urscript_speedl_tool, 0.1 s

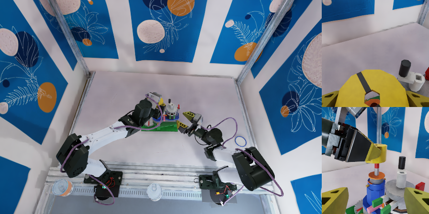R 131 769 428, -80 -18 58, 58 0 81, 55. L 2 750 516, 46 35 82, 87 0 -49, 57. Camera 991, 2 84 55, 100 -3 0

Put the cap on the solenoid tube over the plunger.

speedl(in_tool([0.000, 0.000, 0.000, 0.00, 0.00, 0.00]), a=5) # right
rq_move(103) # right
speedl(in_tool([-0.051, -0.001, 0.017, 0.00, 0.00, 0.00]), a=5) # left
rq_move(130) # left
